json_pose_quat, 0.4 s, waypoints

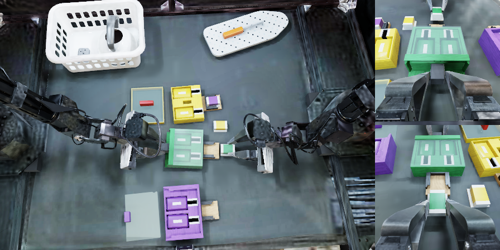R -63 -140 40, 7 81 -58, 100 -10 -1, 23. L -45 52 26, -9 -82 -57, -99 10 2, 21. Camera -279 -7 831, 34 -2 -94, -6 -100 0
{"right": {"position": [-0.063, -0.140, 0.040], "rotation": [0.311, -0.659, -0.596, -0.336], "gripper": 0.023}, "left": {"position": [-0.045, 0.052, 0.026], "rotation": [0.348, 0.598, -0.655, 0.305], "gripper": 0.021}}

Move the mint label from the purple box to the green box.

{"right": {"position": [-0.061, -0.129, 0.034], "rotation": [0.311, -0.660, -0.596, -0.337], "gripper": 0.000}, "left": {"gripper": 0.000}}
